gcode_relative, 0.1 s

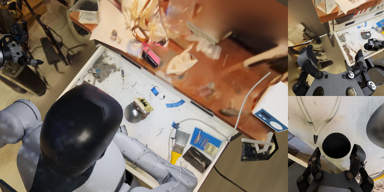R 198 45 23, 15 19 -97, 79 -62 0, 97. L 258 443 355, 76 -33 -56, -39 -92 1, 121. Camera 37 -237 1659, 23 16 -96, 58 -81 0

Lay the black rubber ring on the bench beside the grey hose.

T1 G91 G1 X0.0 Y0.0 Z0.0 A0.1 B-0.2 C-0.1 S75.3
